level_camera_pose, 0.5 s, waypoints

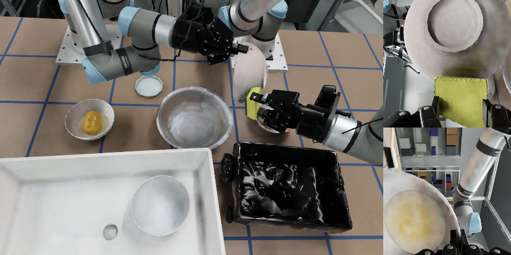R 149 419 464, 93 -6 -36, -5 -100 3, 7. L 184 486 357, -86 17 48, 18 98 -3, 47. Camera 798, 5 86 50, 100 -6 0
R537605366593494464495400503007 L546622339414517548518598497047

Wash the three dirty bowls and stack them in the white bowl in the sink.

R538604367598494479496400506000 L537624339421516559519598498007
